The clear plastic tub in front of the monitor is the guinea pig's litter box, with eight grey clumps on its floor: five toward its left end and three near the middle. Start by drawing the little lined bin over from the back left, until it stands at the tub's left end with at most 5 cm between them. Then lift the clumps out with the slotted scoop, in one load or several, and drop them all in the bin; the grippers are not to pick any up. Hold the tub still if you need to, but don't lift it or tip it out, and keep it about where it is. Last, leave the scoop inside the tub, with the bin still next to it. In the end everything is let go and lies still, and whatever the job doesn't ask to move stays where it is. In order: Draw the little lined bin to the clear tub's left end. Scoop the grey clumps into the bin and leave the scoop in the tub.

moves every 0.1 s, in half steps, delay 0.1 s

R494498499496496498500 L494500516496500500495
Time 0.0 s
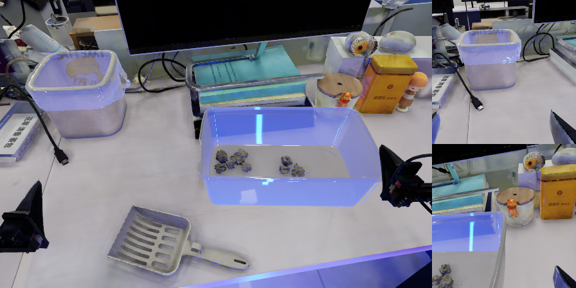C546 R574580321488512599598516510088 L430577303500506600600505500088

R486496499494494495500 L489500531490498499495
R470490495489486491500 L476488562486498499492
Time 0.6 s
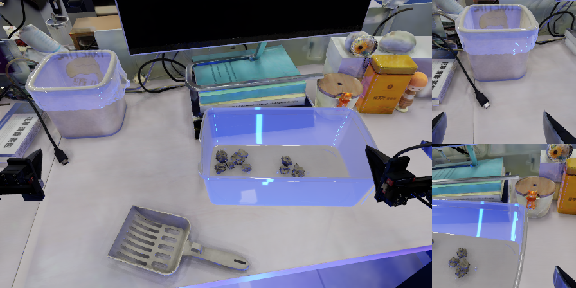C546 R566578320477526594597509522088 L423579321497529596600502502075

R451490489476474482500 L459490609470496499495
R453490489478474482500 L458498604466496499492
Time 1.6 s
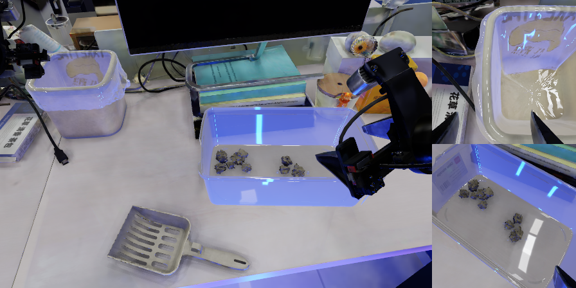C546 R544572316457564564582499557088 L405578372495572569600501507057

R494498495 L494502499
R498498498 L496498498
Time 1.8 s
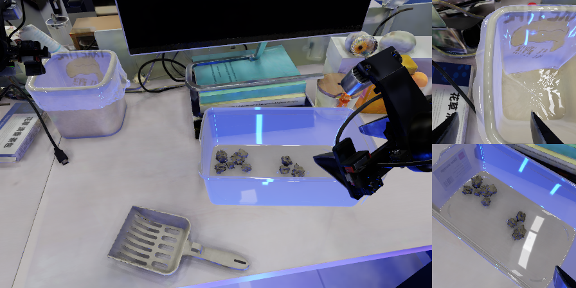C546 R543572316457566562581499558088 L405578373495574567600501507057

R498496498 L494496499
R498496498 L496496500
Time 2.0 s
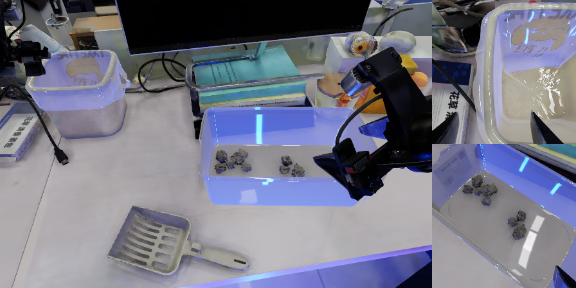C546 R543572316457566562581499558088 L405578373495575566600501507057

R498496500 L496496498
L496496500
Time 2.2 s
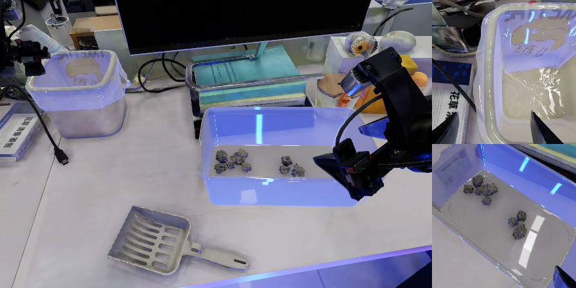C546 R543572315457566561581499558088 L404578373495575566600501507057

L496496500
hold
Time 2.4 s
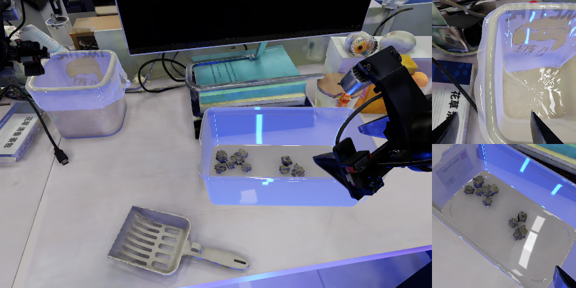C546 R543572315456566561581499559088 L404578373494575566600501507057

hold
hold
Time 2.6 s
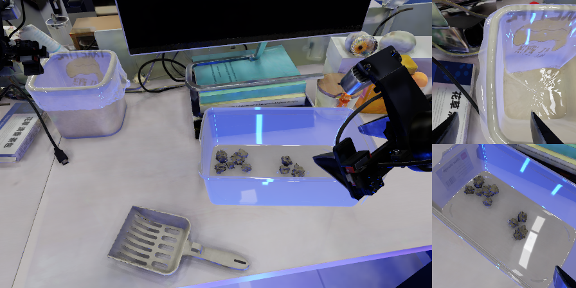C546 R543572315456566561581499559088 L404578373494575566600501508057

R489506491500496500500 L499506506
R480512482502492502500 L499512514
R459526468504482504500 L497528530
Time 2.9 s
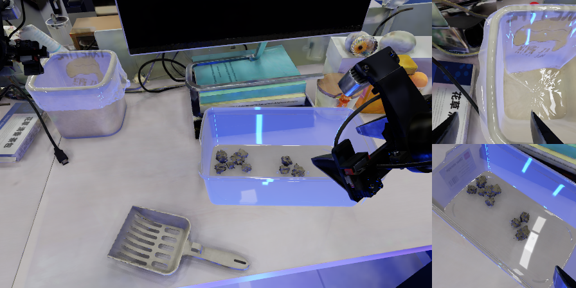C546 R542572314455566560579499561088 L404578373494575566600501508057

R442534456505476509500 L496538542
R429538449507472511500 L498542546
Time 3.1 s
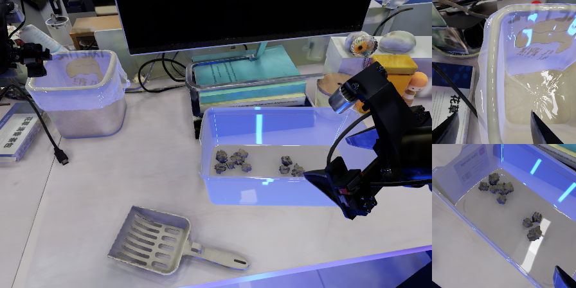C546 R537576310450565557574499567088 L403582376494575566600501508057

R426536451509472513500 L499540548
R428540455509470513488 L500528538
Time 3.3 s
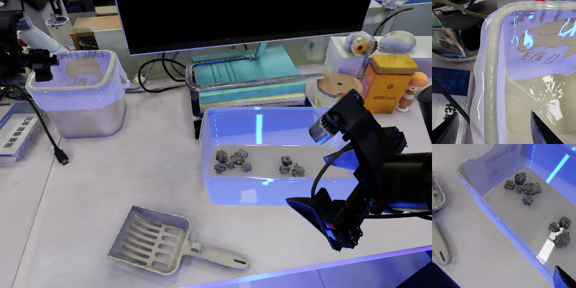C546 R530580304442563552566500575088 L403586380494576565600501507057

R428542457509470513488 L499518528
R429548463509468513477 L500504516502502500460
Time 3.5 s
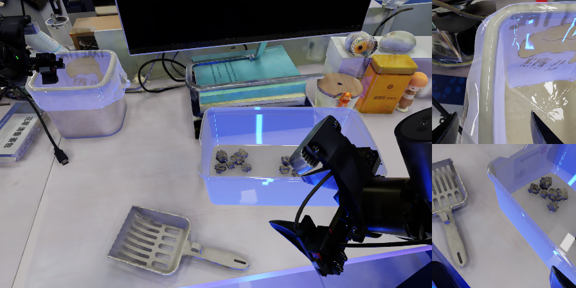C546 R523585300435560547559500581080 L403590383494576565600501507057

R431552467511466515483 L501498510502502500460
R438554478511464515484 L502498504502500500460
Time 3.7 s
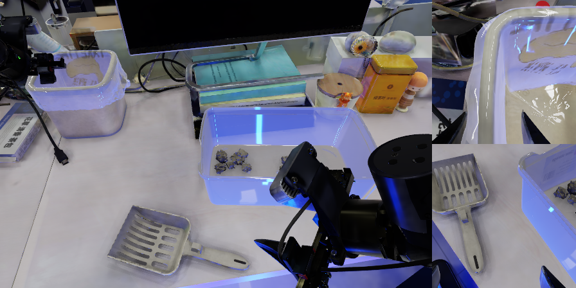C546 R517591296429558540550501587065 L402590384494575566600501507033

R443552484513464515491 L502502502500500500477
R457534490511472515495 L502502502500500500492
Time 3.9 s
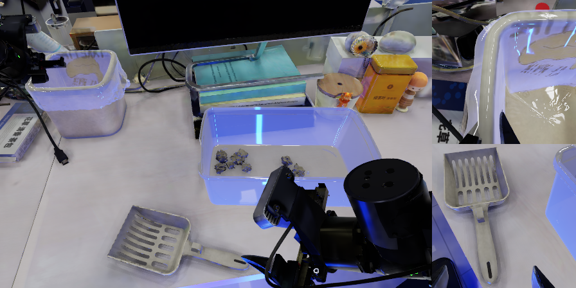C546 R512598293423555532539501592055 L402590384494575566600502507010

R470518495509482513500 L502502500500500500491
R482504498507490509500 L502502500500500500491
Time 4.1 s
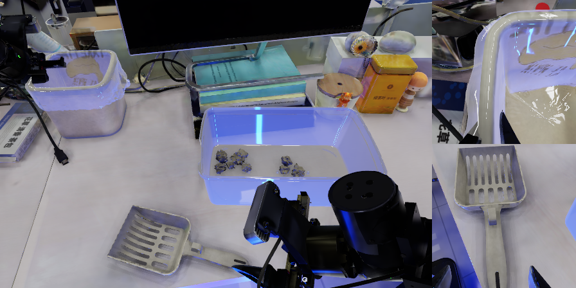C546 R508602292419552527531500595053 L402590384494575566600502507010

R494498499504496504500
hold
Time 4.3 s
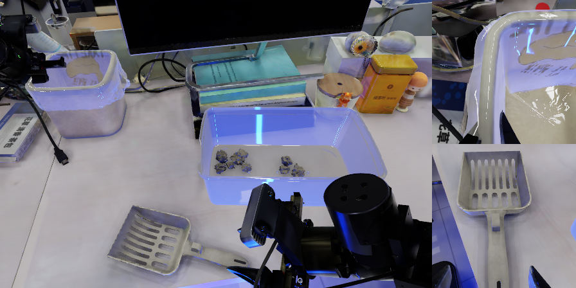C546 R507603292417550525529499596053 L402590385494575566600502507010

hold
hold
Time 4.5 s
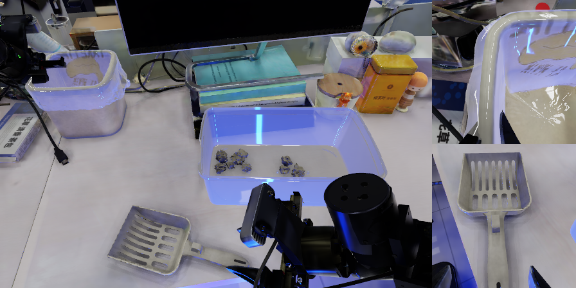C546 R507602292417550525529499596053 L402590385494575566600502507010

R496508502 L513500493
R492516503 L525500486500502500491
R481532506502498502500 L555500469498504498491
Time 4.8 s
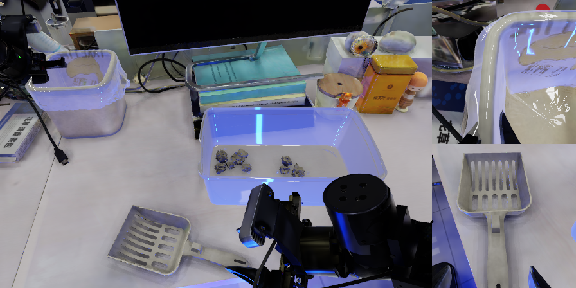C546 R506603292417550525529499596053 L403589384493574567600502507010

R475544512502496502500 L581500456498506498491
R471546511 L596498447498508496491
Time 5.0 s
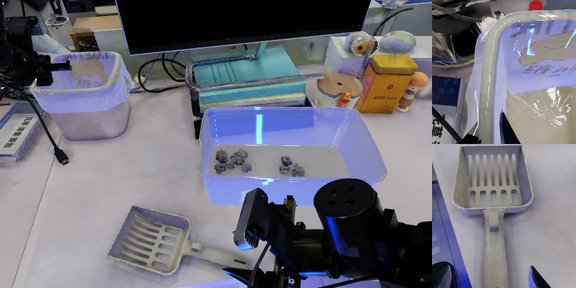C546 R505608293417551524528499596053 L408589381493574567600503506010

R469540513504496504500 L596496445498506496491
R473530513504498504500 L590496440498504496491
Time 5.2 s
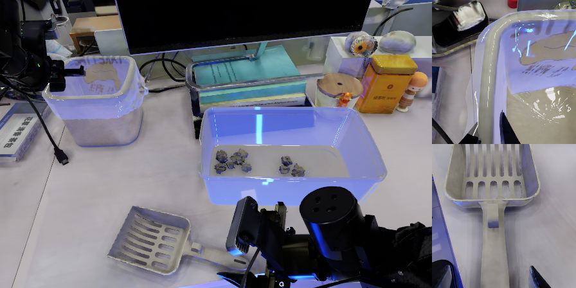C546 R502613294417551523527500596053 L417590376495574567600503504010

R477522510 L586496440500504498491
R483514504 L583496436
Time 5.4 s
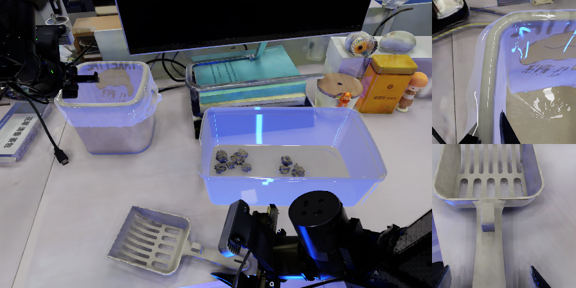C546 R500617295417551523526499596053 L426590370497575566600503502010

R488508501 L579494433500504496491
R494502501502500502460 L573496429
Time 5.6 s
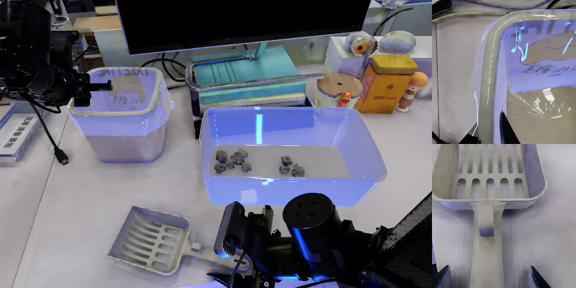C546 R498618296416550523526499597053 L434590364498575566600503500010

R498500502500500502460 L569496426500504496491
R500500500500500500463 L565496428
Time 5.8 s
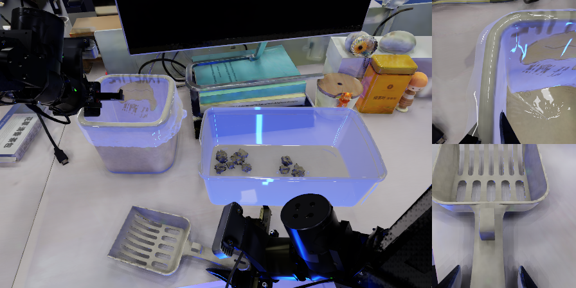C546 R498618296416549523526499597030 L441590357499575566600503498010

R500502500500500500479 L561496432502502498491
R502502500500500500480 L545496446
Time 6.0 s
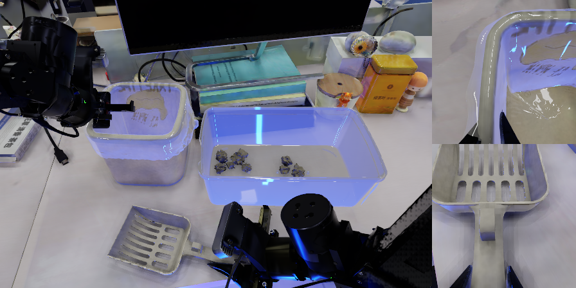C546 R498618296416549523526499597021 L447590349500575566600503497010

R500502498500500500480 L534496457500500496491
R500502498 L519496474
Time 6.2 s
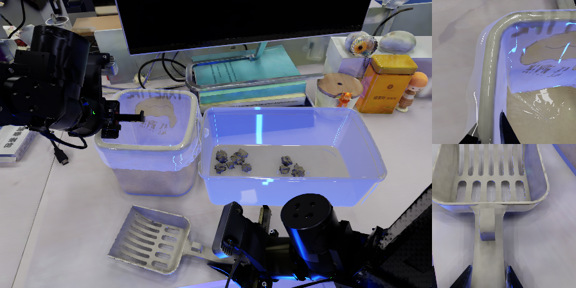C546 R498618296416549523526499597021 L452590344501575566600503495010

R502500498 L514496483
R502500500 L507496493
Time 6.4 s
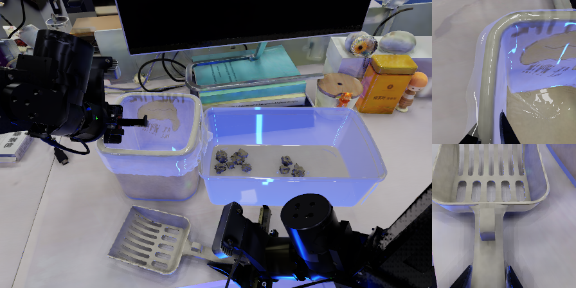C546 R498618296416549523526499597021 L453590342501575566600502495010

L502496496
L500496498
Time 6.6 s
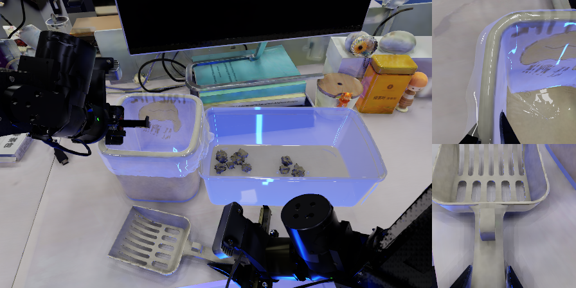C546 R498618296416549523526499597021 L454590342501575566600502496010

L500496498
L502496500
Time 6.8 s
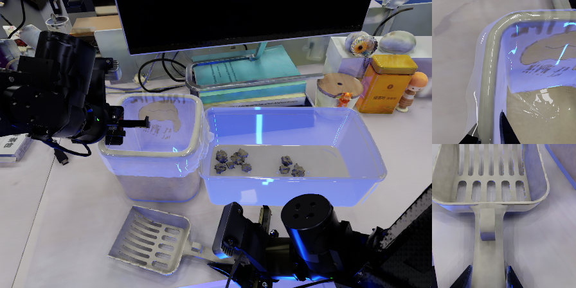C546 R498618296416549523526499597021 L454590341501575566600502496010

L502496500
L502496500
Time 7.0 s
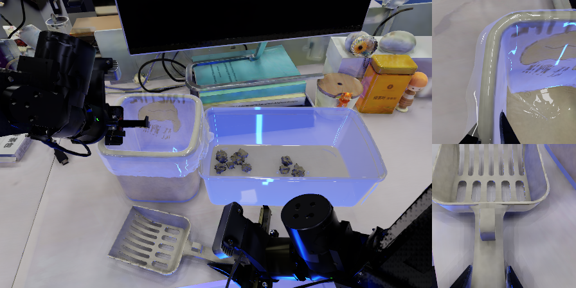C546 R498618296416549523526499597021 L454590341501575566600502496010

L502496500
L502496502
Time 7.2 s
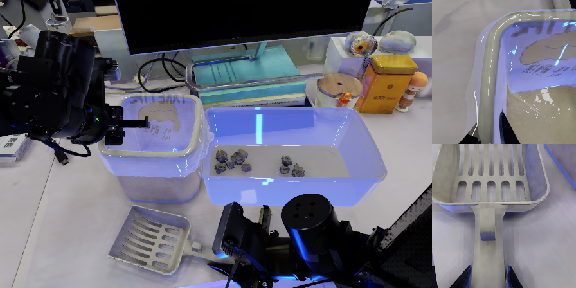C546 R498618296416549523526499597021 L454590341501575566600502496010

L500496502
L500496502
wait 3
R504488498
R506474497
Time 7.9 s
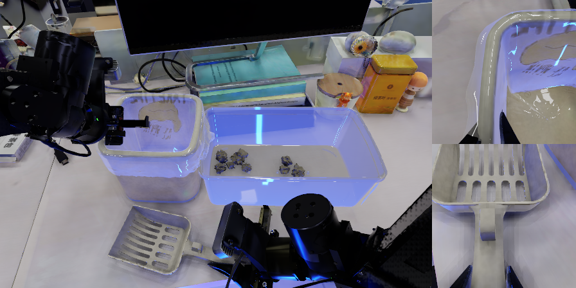C546 R498618296416549523526499597021 L454590341502575566600501496010

R525446494
R543426490
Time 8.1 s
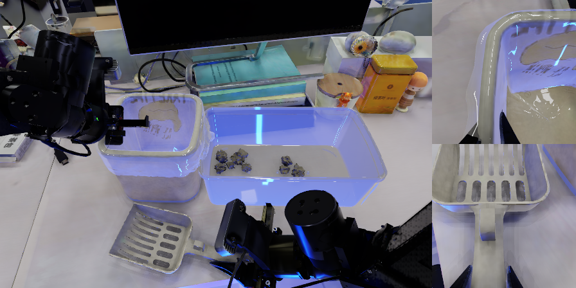C546 R499614295416549523526499597021 L454590341502575566600501496010

R565420488
R582424486
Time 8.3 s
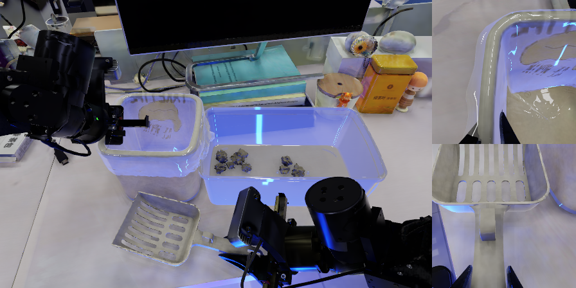C546 R506603295415547524527498596021 L454589341502575566600501496010

R590430489497498492490
R591432493495496489490
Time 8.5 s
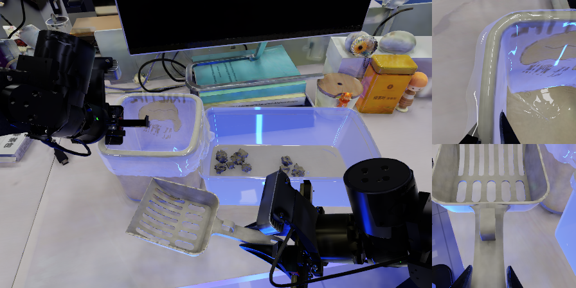C546 R512597295415547525527498596021 L454589341502575566600501496010

R594440509494494483490
R594444523494494477490
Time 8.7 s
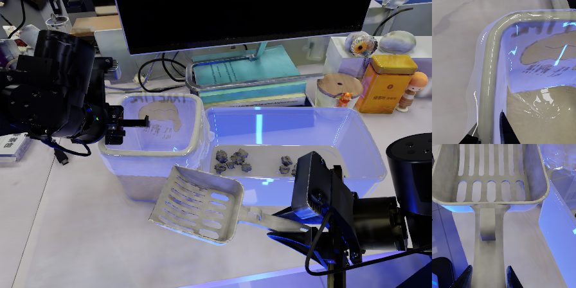C546 R521590296417550525528497596021 L454589341502575566600501496010

R593454539493492469490
R589458551491490465490
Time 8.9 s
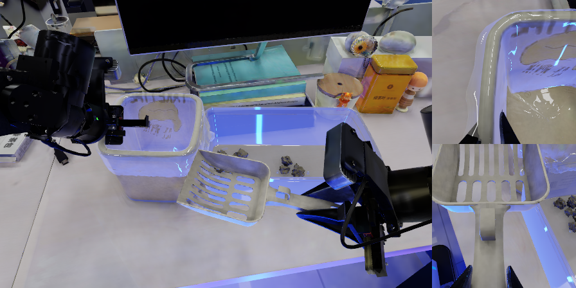C546 R531584301422557525528497596021 L454589341502575566600501496010

R585462560492488463490
R582462566492488463490
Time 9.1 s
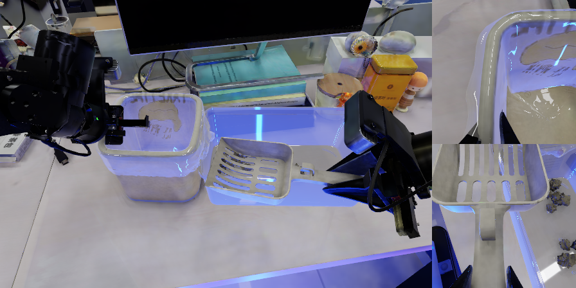C546 R540579307429567523527496596021 L454589341502575566600501496010

R580464570492490461490
R579466572492492459490
